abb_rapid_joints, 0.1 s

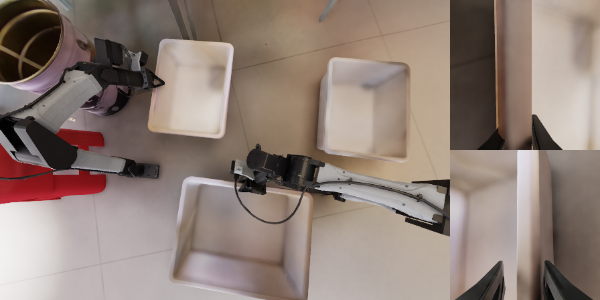R joints 78 93 67 -31 -34 11, -13 -46 154, -46 55 -70, 83 -2 -56, 35. L joints -6 96 70 -36 27 -17, 390 336 129, 36 -49 -79, -2 -85 52, 16. Camera 55 -1 715, 11 5 -99, 8 -100 -4
T_ROB_R: MoveAbsJ [78.1,92.5,66.7,-31.2,-34.2,10.8], vmax, fine, tool0;
T_ROB_R: g_MoveTo 35.0;
T_ROB_L: MoveAbsJ [-5.7,96.4,69.9,-36.1,26.7,-17.1], vmax, fine, tool0;
T_ROB_L: g_MoveTo 16.1;

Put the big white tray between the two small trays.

T_ROB_R: MoveAbsJ [79.4,92.3,64.5,-28.8,-33.4,13.7], vmax, fine, tool0;
T_ROB_R: g_MoveTo 34.7;
T_ROB_L: MoveAbsJ [-6.0,98.8,70.7,-36.7,26.2,-16.1], vmax, fine, tool0;
T_ROB_L: g_MoveTo 0.0;
